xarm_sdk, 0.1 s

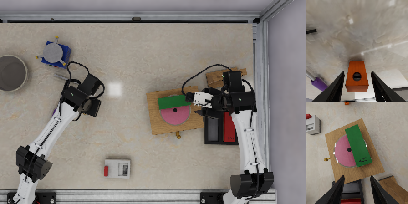R 397 -273 144, -2 55 -83, 98 -17 -14, 57. L 389 161 37, -10 3 -99, -30 -95 0, 58. Camera 355 -94 1230, 5 -1 -100, 0 -100 1
right.set_servo_cartesian([396.9, -273.4, 144.3, -170.7, -32.6, 75.3])
right.set_gripper_position(506)
left.set_servo_cartesian([389.0, 160.6, 37.5, 179.8, 5.9, -17.7])
left.set_gripper_position(513)

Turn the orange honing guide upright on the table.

right.set_servo_cartesian([404.2, -245.3, 155.7, -174.8, -40.7, 87.4])
right.set_gripper_position(516)
left.set_gripper_position(524)
